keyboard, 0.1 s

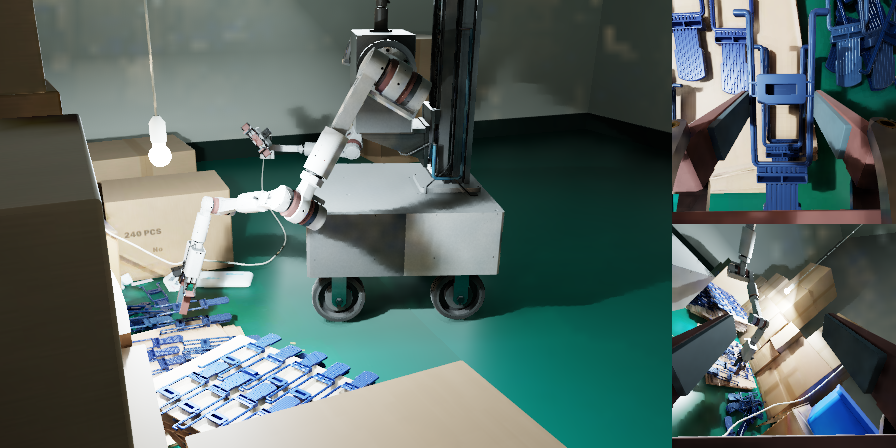R -287 489 2179, -3 -18 -98, -63 -76 16, 73. L -451 867 1670, -28 95 -11, -36 0 93, 55. Base. Head -5 58. Camera 975, 0 34 94, 100 0 0

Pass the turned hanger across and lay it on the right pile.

R> z2 L> d5 f14 w1 x12
